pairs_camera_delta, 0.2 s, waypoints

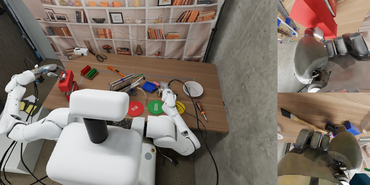R 162 -20 1368, -22 45 86, -54 68 -50, 18, tips -61 -152 229, -58 -179 229, -31 -148 132, -10 -150 128, 9 -157 121. L -556 -119 1203, 43 53 74, -7 -79 61, 33, tips -60 149 218, -60 195 219, -28 156 122, -8 158 118, 12 163 109. Camera 1106, 0 -61 -79

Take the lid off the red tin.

R: position x=-29 y=-8 z=+16 rotation rx=+0.0 ry=-0.3 rz=+0.0 grip=-18 thumb thumb_x=+0 thumb_y=+0 thumb_z=+0 index index_x=+0 index_y=+0 index_z=+0 | L: position x=+1 y=-2 z=-3 rotation rx=+0.3 ry=+0.1 rz=+0.2 grip=-33 thumb thumb_x=+0 thumb_y=+0 thumb_z=+0
